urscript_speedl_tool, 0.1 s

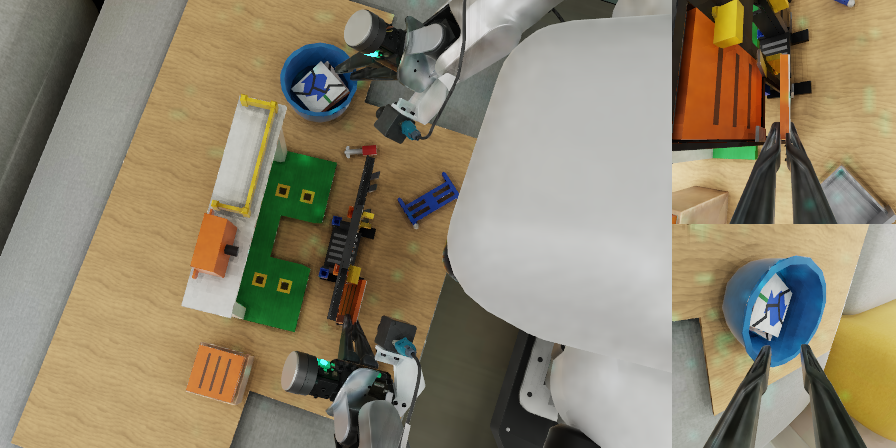R 18 856 342, -68 73 11, -72 -69 11, 21. L 20 862 46, -8 66 75, 90 37 -23, 5. Camera 955, 0 98 18, 100 0 0

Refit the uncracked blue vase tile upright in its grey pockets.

speedl(in_tool([0.025, -0.007, -0.047, -0.13, 0.14, -0.03]), a=5) # right
rq_move(118) # right
speedl(in_tool([0.028, 0.020, -0.041, 0.02, 0.07, -0.14]), a=5) # left
rq_move(255) # left
